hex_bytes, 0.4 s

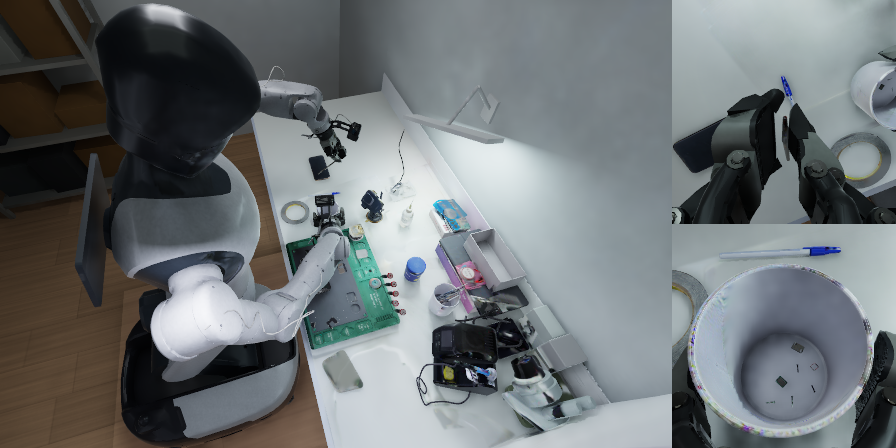R -25 1036 782, -9 41 91, 100 0 10, 105. L 16 881 918, 41 91 -8, -20 1 -98, 3. Camera 1085, 0 82 58, 100 -1 0

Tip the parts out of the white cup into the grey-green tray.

7FF80280C808803800900800800800800800800FFF
